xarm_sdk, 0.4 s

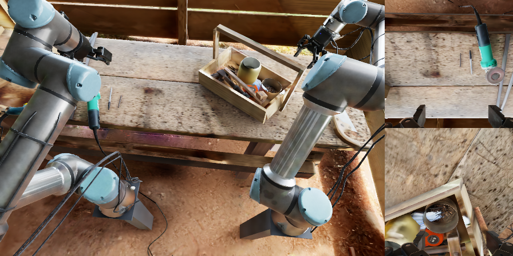R 666 -415 219, -24 33 -91, -86 -50 4, 87. L 372 421 412, 46 1 -89, -1 100 1, 87. Camera -180 44 963, 50 3 -86, 9 -100 2
right.set_servo_cartesian([666.0, -415.1, 219.2, 177.5, 24.1, -60.7])
right.set_gripper_position(848)
left.set_servo_cartesian([372.3, 421.3, 411.8, 179.1, 27.6, 180.0])
left.set_gripper_position(849)

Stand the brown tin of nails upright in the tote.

right.set_servo_cartesian([662.4, -427.0, 227.4, 177.4, 24.0, -60.7])
right.set_gripper_position(846)
left.set_servo_cartesian([372.4, 421.3, 411.9, 179.1, 27.5, 179.9])
left.set_gripper_position(850)
